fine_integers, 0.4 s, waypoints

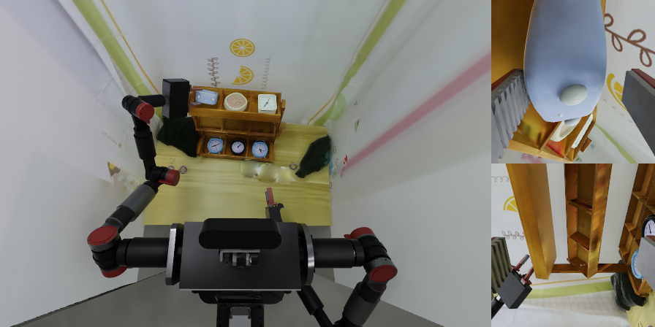R 234 -115 255, 99 15 1, 1 0 -100, 69. L 602 186 423, 52 -60 -61, 66 -17 73, 51. Camera 28 -3 1267, 32 -1 -95, 0 -100 1
23386,-11547,25481,-12657,10906,-11014,6912,60187,18552,42309,19006,11799,1708,5075

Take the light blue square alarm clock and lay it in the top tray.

23449,-11653,25273,-12695,10906,-11044,6988,58695,20419,44354,18997,11824,1697,5134
